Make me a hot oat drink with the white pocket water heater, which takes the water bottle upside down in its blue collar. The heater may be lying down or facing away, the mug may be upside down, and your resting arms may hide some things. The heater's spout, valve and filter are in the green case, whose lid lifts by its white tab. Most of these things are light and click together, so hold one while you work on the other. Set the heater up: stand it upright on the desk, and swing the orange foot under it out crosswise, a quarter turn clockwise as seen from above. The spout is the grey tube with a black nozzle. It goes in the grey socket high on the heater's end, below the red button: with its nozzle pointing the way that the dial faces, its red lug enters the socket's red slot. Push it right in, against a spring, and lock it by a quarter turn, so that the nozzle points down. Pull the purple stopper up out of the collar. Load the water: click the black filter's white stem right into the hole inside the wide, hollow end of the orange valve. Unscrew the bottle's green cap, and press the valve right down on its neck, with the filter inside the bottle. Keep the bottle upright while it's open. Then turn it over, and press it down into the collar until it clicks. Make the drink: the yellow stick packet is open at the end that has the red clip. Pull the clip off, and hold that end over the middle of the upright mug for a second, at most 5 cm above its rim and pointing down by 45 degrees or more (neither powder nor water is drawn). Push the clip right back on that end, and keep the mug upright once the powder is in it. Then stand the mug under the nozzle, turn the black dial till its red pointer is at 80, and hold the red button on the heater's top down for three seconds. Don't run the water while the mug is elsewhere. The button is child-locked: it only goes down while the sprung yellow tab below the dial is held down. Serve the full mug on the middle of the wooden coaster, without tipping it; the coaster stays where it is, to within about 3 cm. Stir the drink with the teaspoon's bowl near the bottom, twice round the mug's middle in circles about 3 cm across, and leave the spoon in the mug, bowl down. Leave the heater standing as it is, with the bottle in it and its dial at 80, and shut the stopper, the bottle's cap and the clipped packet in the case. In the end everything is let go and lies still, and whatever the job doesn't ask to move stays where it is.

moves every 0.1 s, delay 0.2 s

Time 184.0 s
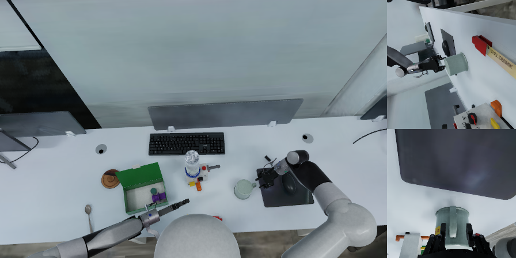C560 R574798339453587483534499406033e613703281 L486779312588521543472595511030e371724249

L500502491495501498500
L500502490494501497500
L501502489493502497500
L500503490494502498500
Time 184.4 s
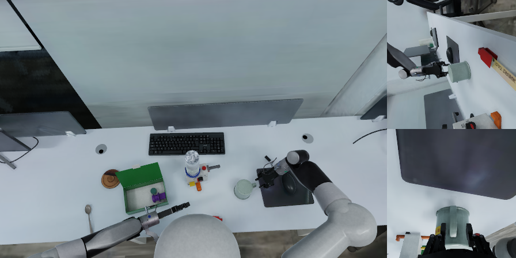C560 R574798339453587483534499406033e613703281 L487779308590520539476597504030e371723248

L500503492494501498500
L500502492494501498500
L500502493495501498500
L499502496
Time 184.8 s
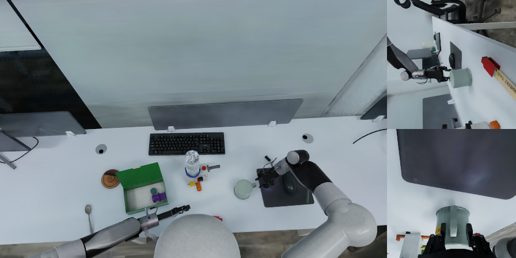C560 R574798339453587483534500406033e613703281 L487779305592520535479598497030e371723247

L499503498
L499504498
L499503498
L499503498
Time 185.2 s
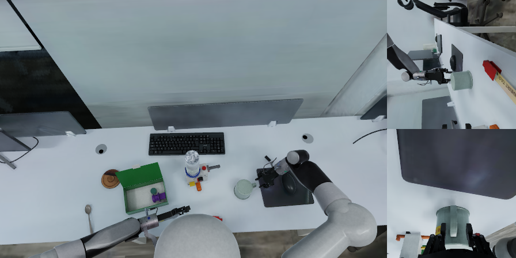C560 R574798339453587483534500406033e613703281 L487779304592520534480598495030e371722247

L499503499
L499503499
L499503498
L499502498
L499502498
L499502498
L500502498
L500502498
L500502499
L500502499
L500502499
L500502499
L500502499
L500502499
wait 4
R496509499
R494516499
R494519496
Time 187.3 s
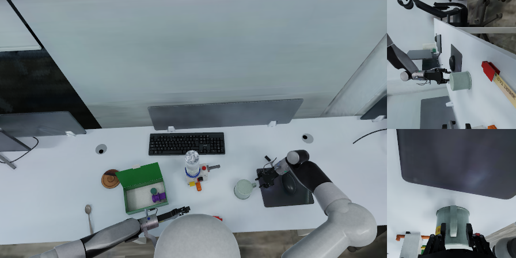C560 R573800340453587483534500406033e612704282 L487780304592520534480598495030e371722247

R496515497
R496512497
R497510498
R497509498
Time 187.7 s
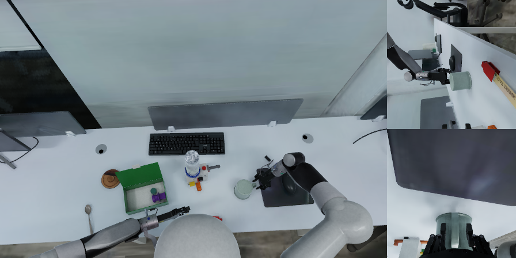C560 R571804339453587483534500406033e611705283 L487780304592520534480598495030e371722247

R497508498
R498508498
R498508497
R498507498
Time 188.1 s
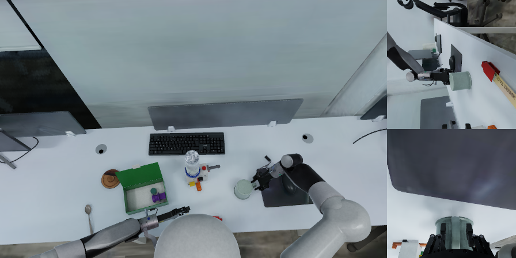C560 R570807339453587483534500406033e611706284 L487780304592520534480598495030e371722247

R498505498500501500466
R499503499500501500466
R501501498500500500478
R502501499500500500488
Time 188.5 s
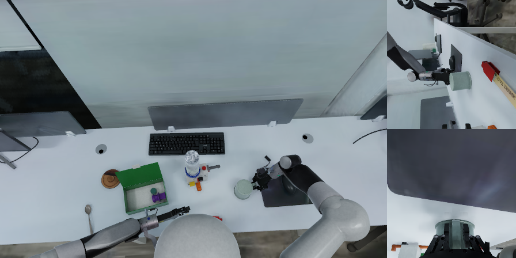C560 R569808338453587483533500406012e610706284 L487780304592520534480598495030e371722247

R502501499499500500488
R501501499499500500488
hold
hold
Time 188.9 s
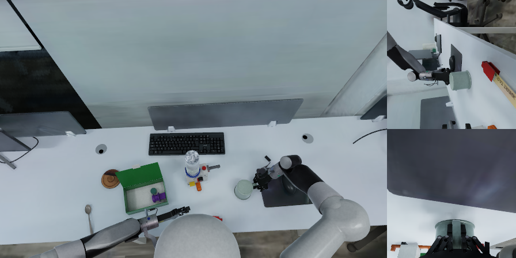C560 R570808338453587483534500406012e610706284 L487780304592520534480598495030e371722247

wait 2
R499486499
R498470498500501501490
R490460495498502504490
R483459490496503507490
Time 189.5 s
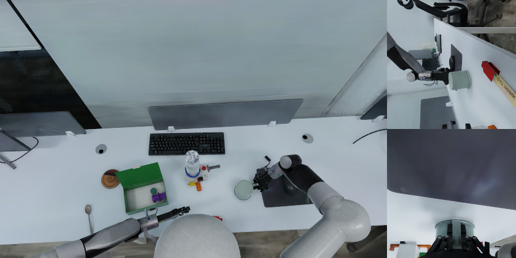C560 R569802336452586481533498406012e612705282 L487780304592520534480598495030e371722247

R477468485495503509490
R475476483494504509490
R474480480493503509490
R485487489496502506490
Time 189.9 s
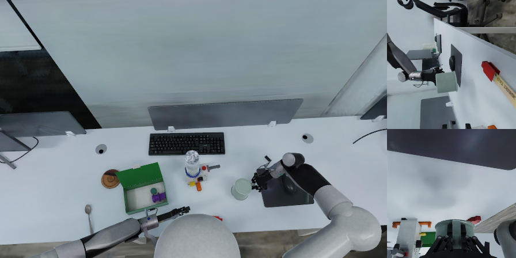C560 R559790330442578477529493405012e615702277 L487780304592520534480598495030e371722247

R485488489496502506490
R478484484494503508490
R474481479493503510490
R474482480492504510490e508508487
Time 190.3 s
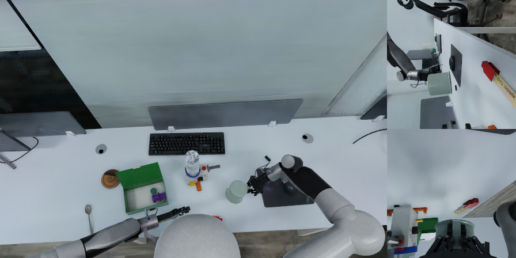C560 R552786325435571473527489404012e617703275 L487780304592520534480598495030e371722247

R474482480492504510490e507509488
R476485480492504510490
R476487480491505510490
R474487479490506511490
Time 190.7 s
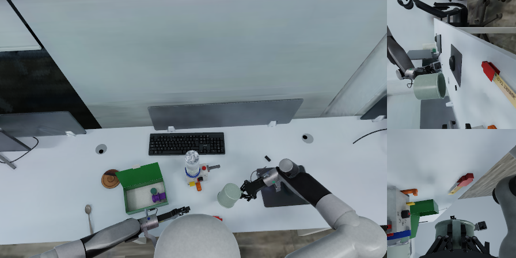C560 R542779317424558470524481405012e619705271 L487780304592520534480598495030e371722247

R481490483492504508490
R482493484491504508490
R476492482489507510490
R475494479486508511490
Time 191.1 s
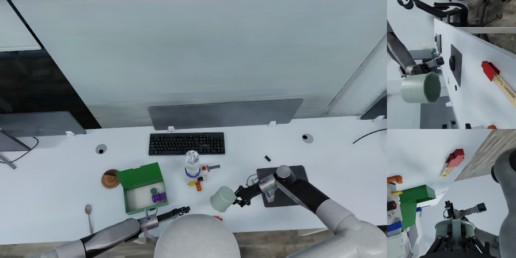C560 R533774311415543470520472406012e620707268 L487780304592520534480598495030e371722247

R477495479486508511490
R478497481486507510490
R478496481485507510490
R479497483485508510490e501513496
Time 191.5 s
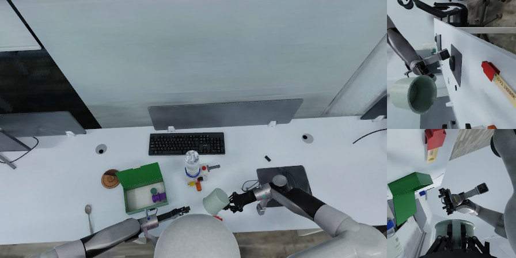C560 R522771303406521474514455412012e621710267 L487780304592520534480598495030e371722247

R481498484485508510490e501513496
R484498487485509509490
R485499488485508508490
R487499491484508508490
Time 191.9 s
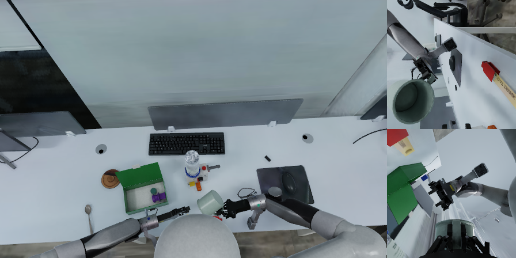C560 R515770298402505483511442420012e621714267 L487780304592520534480598495030e371722247

R489500493484508508490
R490501493484508507490
R490501493484508507490
R493500494491505504490
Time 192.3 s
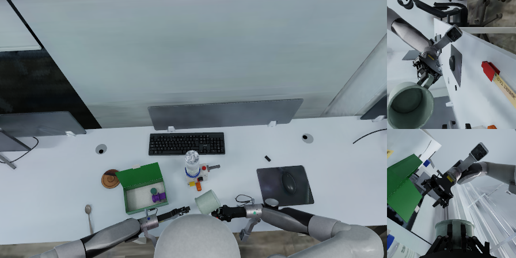C560 R510769296400492495509426433012e620717267 L487780304592520534480598495030e371722247

R494500495491504504490e501509495
R494499497488506505490e501510495
R496500497490505504490
R496500497489505504490
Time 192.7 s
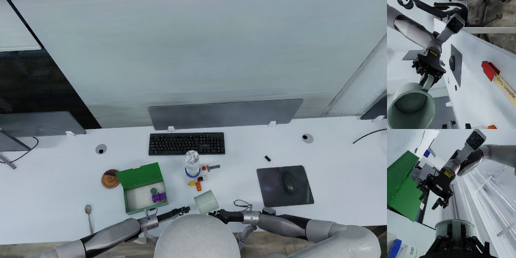C560 R507769295401484507509416446012e620720267 L487780304592520534480598495030e371722247

R495499498486508505490
R495500496483508505490
R496499497483507505490
R497499498483507504490
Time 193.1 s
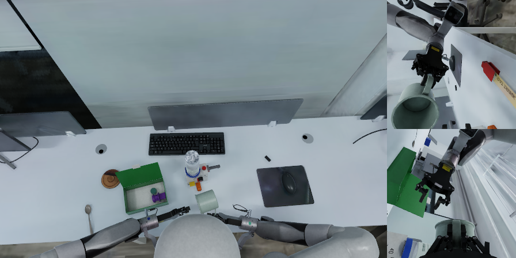C560 R506769295404481519510409460012e620722266 L487780304592520534480598495030e371722247

R498499498483508504490
R499499498483508504490
R499500499483508505490
R499500499483508505490
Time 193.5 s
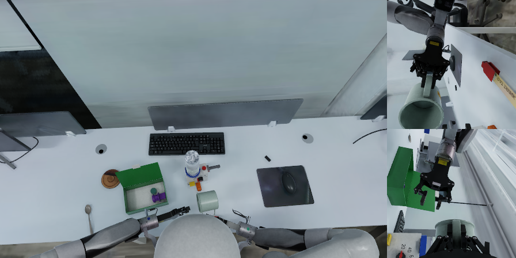C560 R505769296409482536513402485012e620724264 L487780304592520534480598495030e371722247

R498499498483508504490e503504490
R499498498490504502490e503502492
R501498499497501501490
hold
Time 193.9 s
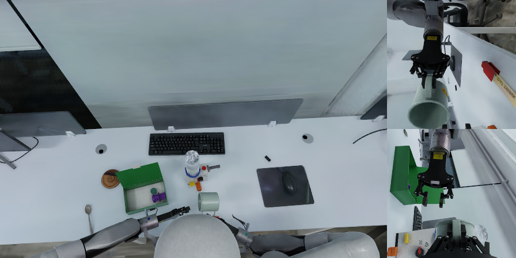C560 R505770295413486547516401501012e621725262 L487780304592520534480598495030e371722247

hold
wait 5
L512498506502500499500
L521496511503500498500
L519495509502500498500
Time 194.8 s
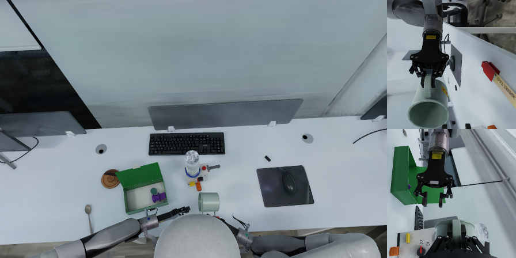C560 R505769295413486547517401501013e621725261 L488780305592520534480598496030e371724248

L515497507
L514499507501500499500
L514499507
L508499505
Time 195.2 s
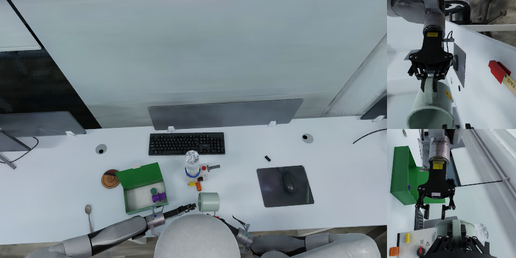C560 R505769295413486547517401501013e621725261 L496779308592517535483598497030e374728254

L507499504
L507500504
L508500504
L507500504
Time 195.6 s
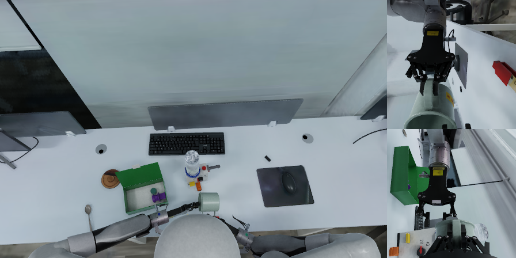C560 R505769295413486547517401501013e621725261 L499779309592517534483598498030e375730256

L507500504
L507500504
L504500503
L502500502501500500470
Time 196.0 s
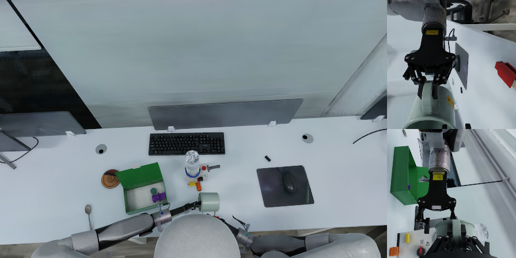C560 R505769295413486547517401501013e621725261 L502779310592517534483598498030e377732258

L500499501501500500470
L500499501501500500481
L499500501500499500493
L499500501500499500493
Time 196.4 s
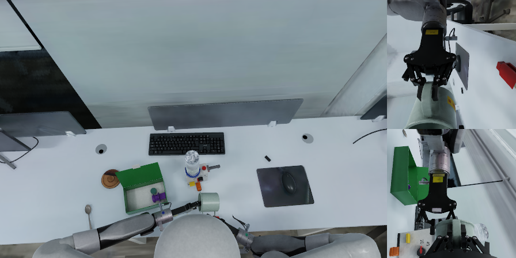C560 R505769295413486547517401501013e621725261 L503779310592517534483599498008e377733259

L499500501500500500493
hold
hold
hold
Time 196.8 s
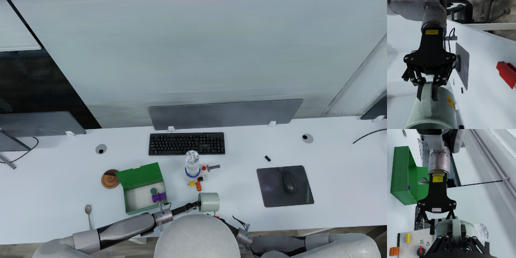C560 R505769295413486547517401501013e621725261 L503779310592516534483599498008e377733259

hold
R500500500500500500522
R500500500500500500522
R500500500500500500519
R500501500500500500505
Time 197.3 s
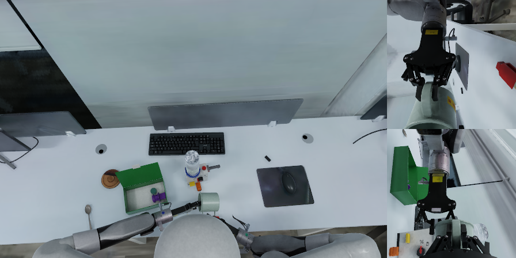C560 R505769295413486547517401501031e621725261 L502780311592517534483598498008e377733259

hold
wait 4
R512502494
R525504488
R535505488
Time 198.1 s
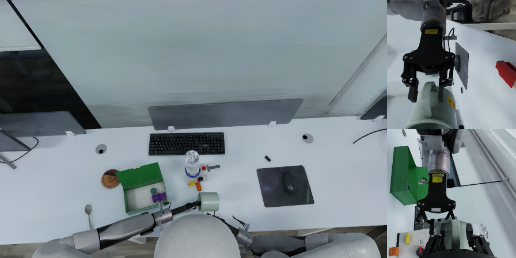C560 R506769294412485546518402500033e622723259 L502780311592517534483599498008e377733259

R537504490
R538501494
R539499497
R525499500
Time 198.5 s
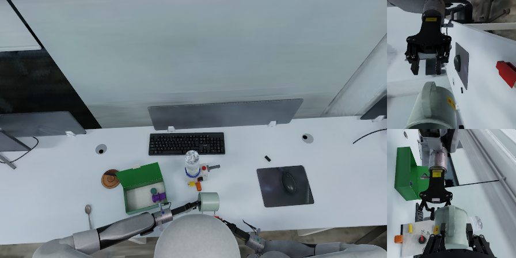C560 R520769290412485546518402501033e625717251 L502779311592517534483599498008e377733259

R525499501
R531496498
R526498500
R511500502 L502501503503501508493
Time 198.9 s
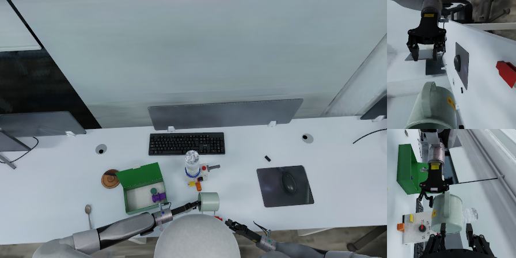C560 R531768289412485546518402502033e626711243 L502779311592517534483599498008e377732259

L504503506505503515493
L505500508506505517493
L505500508506505517493
L506500509506505517493
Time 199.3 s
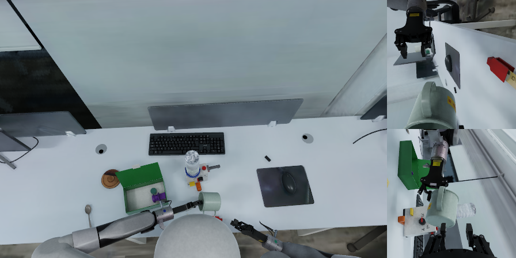C560 R534768289413486546517401501033e626709240 L503782313589531533466594503008e378730262

L507500508506505517493
L507500508506505517493
L507500507506506517493
L507500507506506517493
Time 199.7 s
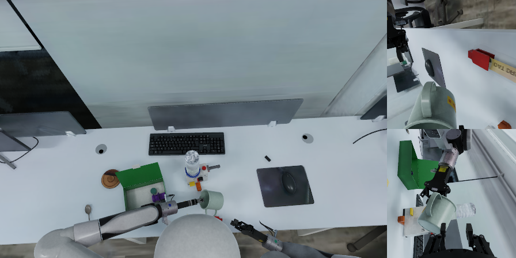C560 R534768289413486547517401501033e626709240 L504783316579553530441580514008e381728270

L506499506505506518493
L506499505504506518493
L506499505504506517493
L505500505503506517493
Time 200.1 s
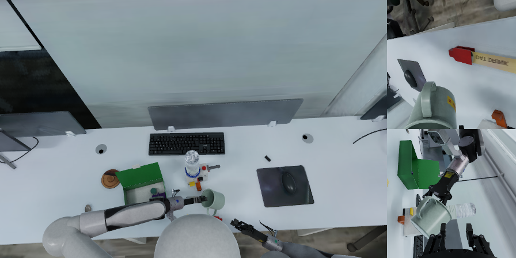C560 R534768289413486547517401501033e626709240 L506784318565571528424561524008e388725280

L505500505502507518493
L505499506502507518493
L505499506503506518493
L506501507503506518493e535489526
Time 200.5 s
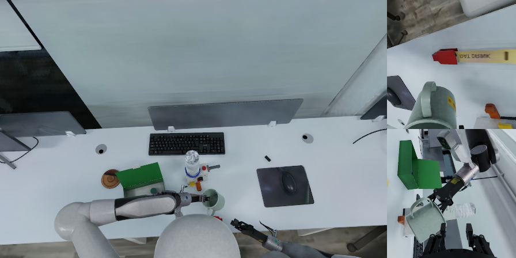C560 R534768289413486547517401501033e626709240 L506785320547585525413539532008e398720291

L507503508503507518493
L512508517503506517493
L516512524504506517493
L512509516502504511493e536479515
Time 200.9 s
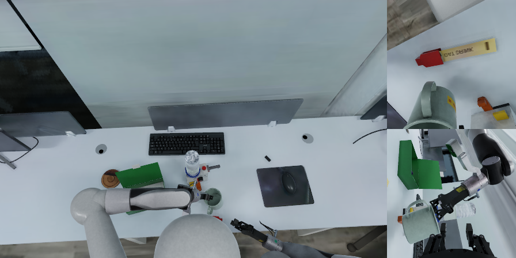C560 R534768289413486547517401501033e626709240 L509787325527593525410515540008e412715300

L510509513502503507493e529479510
L507511518503503508493
L508512516503503508493
L505508509502502505493
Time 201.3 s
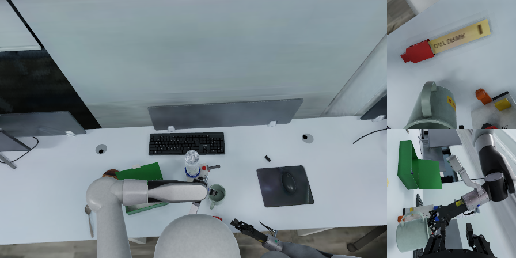C560 R534768289413486547517401501033e626709240 L514791331517595527411504545008e425710304

L502509505e512491502
L501511504e510491502
L499510504
L499507502
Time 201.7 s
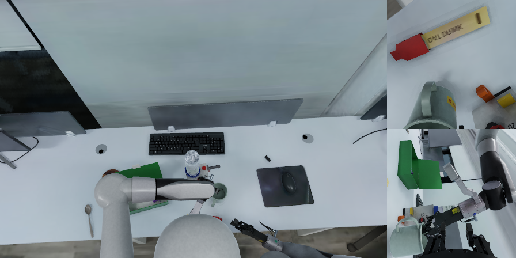C560 R534768289413486547517401501033e626709240 L515794333515595528411501546008e430709305

L500507501
L500508500
L499510500500500502493
L499510500
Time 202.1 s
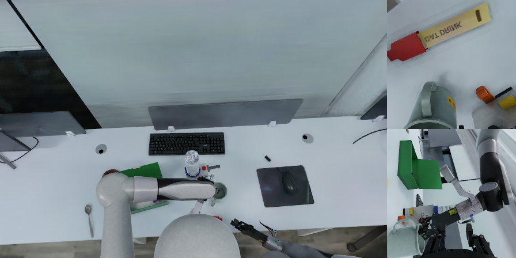C560 R534768289413486547517401501033e626709240 L515796334515595528411501546008e431709306

L499508500
L499505500
L499504500
L499504500
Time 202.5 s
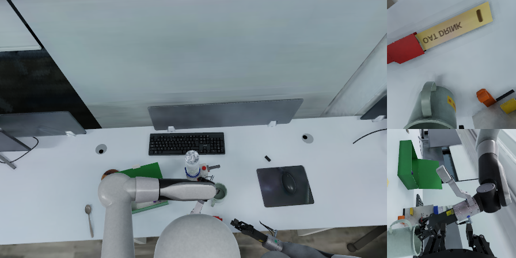C560 R534768289413486547517401501033e626708240 L515798334514595528411500546008e432710306

L499504499
L499504499
L498504499
L498504499
L498504499
L498504499
L498504499
R506507507492498499512 L498503499500500501523
R512515514485495497512 L498503499500500501523
R513516518484494495509 L499502499500500500519
R510515519484494495500
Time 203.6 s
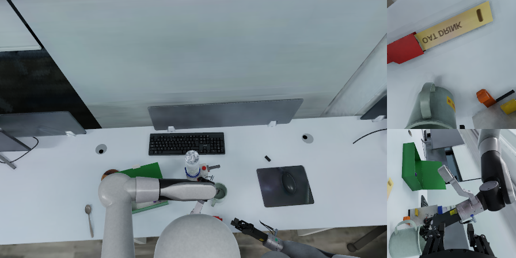C560 R536773292410495544514402517044e626708239 L515799334514595528411499546027e432710306

R503512517485495494500 L497488494
R497511515487494492500 L493474489499499500500
R495505509492495495500 L495474493
R490502508494496495500 L490476493498498497500e485478496
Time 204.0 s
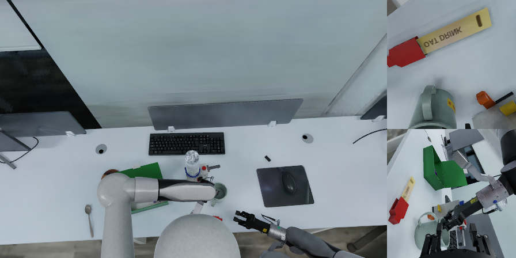C560 R537778298407512536503408538046e626707237 L513793330514595527411500545029e429706305

R485505507492495492500 L484475487496496496500e477475494
R483501506492494493500 L480473491497496496500
R481500506493494493500 L479475490495495495500
R479501506493494493500 L477475489493494494500
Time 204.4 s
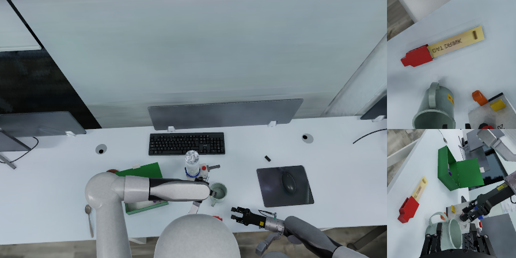C560 R533781301408526527490414549046e626708239 L508784325518596522409508541029e420699302

R477501506494494493500 L475474490493494494500e464483483
R477502505493494492500 L472476493493493493505e462484479
R477501504492493491500 L468477498493493493505
R479499503493494492500 L470481499493493493500
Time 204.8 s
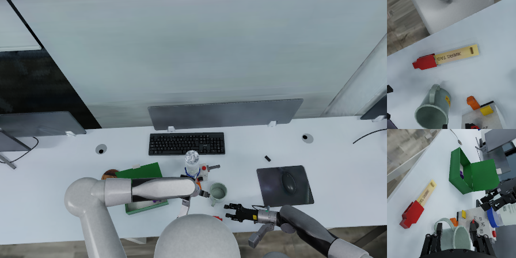C560 R526783303410539518478421557046e626710243 L500775321525596514407519533031e408696297

R480499501493494492500 L471482503493493493500
R480500497492494492500 L468483506492492493500
R481498497493494493500 L470485509493492493500
R483498494493495492500 L470485509493492493500
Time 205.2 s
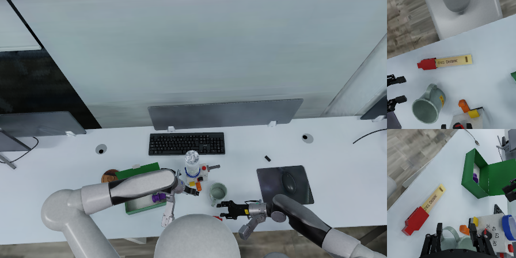C560 R519784304415552506464432564046e625713250 L487769320533594505407531521034e394694288

R483498492492495491500 L468484508492492493500
R484497491492495493500 L469485509493493493500
R485497490492495493500 L469486509493493493500
R486498488491495491500 L467486508492492493500
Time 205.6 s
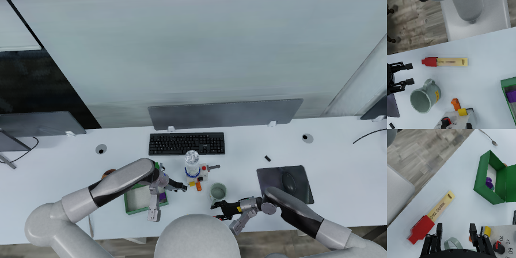C560 R513784301422563492451448570046e623715260 L475762323544590497410544507034e384696278

R487497489493495492500 L468487509493492494500
R485499488491497491500e489510524 L482493506497495497500
R483501486488499488500e485511530 L494499503
R482505488489504487500
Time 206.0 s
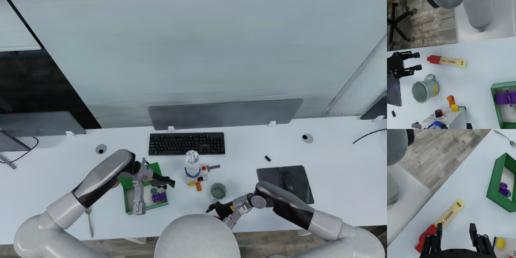C560 R509784296433571480442466574046e619717269 L466758325550586494413550496034e380696272

R485508494492509487500
R488510497495512489500
R490511500497514490500
R492512500498515490500
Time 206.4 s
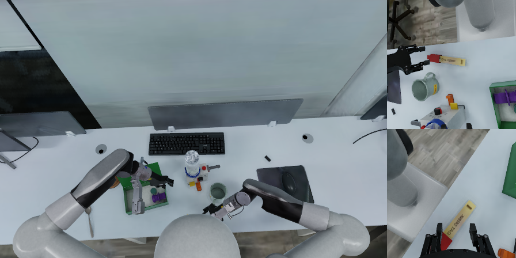C560 R504788296443580482451484586046e614720278 L466758325550586494413550496034e380696272

R492513500498514491500
R492513499498514491500
R492513500498515490500
R492512499498515490500 Le501494500
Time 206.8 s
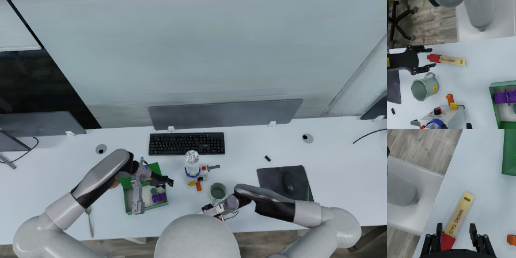C560 R502794298453588493471493595046e609723283 L466758325550586494413550496034e380696272

R491513499497515491500 Le501494500
R491512499497513492500
R493511500498511493500
R494508499499509495500
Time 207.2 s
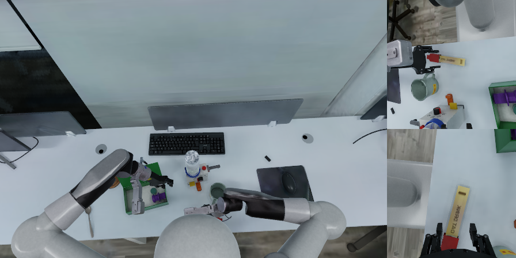C560 R501798299463593498490498599046e603728288 L465758325550586494413550496034e380695271

R495505497499505497500
R498505502500504496500e489484515
R498505503500507495500
R497506505500508495500
